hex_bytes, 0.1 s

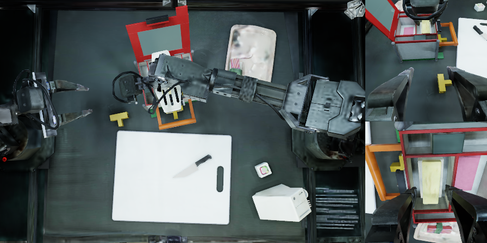R -16 750 143, 1 100 0, -20 0 98, 41. L -229 681 99, 88 43 19, 21 1 -98, 47. Camera 856, 2 100 7, 100 -2 0

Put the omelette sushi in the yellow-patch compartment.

78480F7857F380C8F3533800800800800800800387
